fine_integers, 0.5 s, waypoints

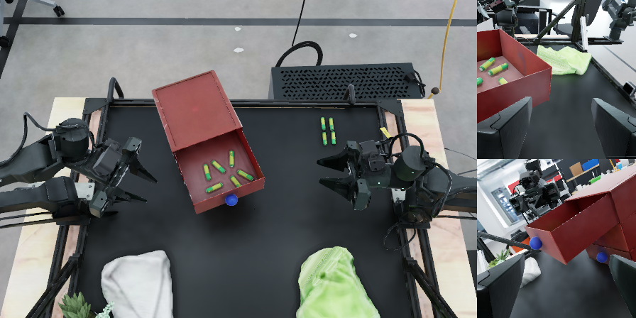R 38 -193 221, 8 100 -2, 88 -8 -46, 65. L -16 208 239, -34 -90 -27, -94 32 11, 47. Camera -309 -5 1037, 42 1 -91, 1 -100 -1
3830,-19275,22058,-14585,-8098,-9006,6542,-1646,20835,23919,11733,-15114,7552,4713

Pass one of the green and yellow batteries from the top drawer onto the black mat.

5720,-17653,21700,-16497,-5991,-6938,5462,-839,19354,25922,10678,-19215,6600,2175
